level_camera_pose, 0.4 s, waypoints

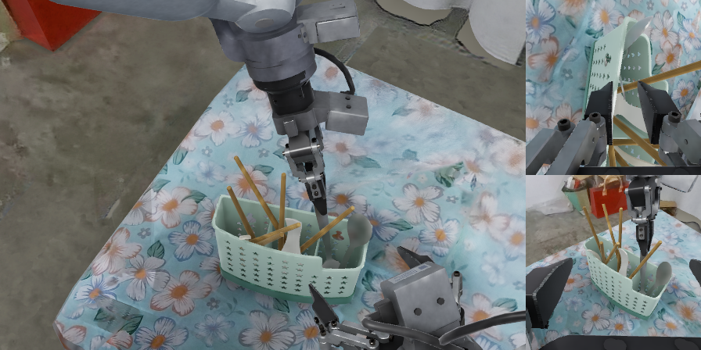R 88 572 279, -37 42 83, 91 -1 41, 95. L 73 692 428, 27 89 -36, -5 -36 -93, 23. Camera 868, 0 83 56, 100 0 0
R522643320463542583591499541095 L518673357527589464495464407023

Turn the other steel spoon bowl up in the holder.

L519676356527589464495464407019
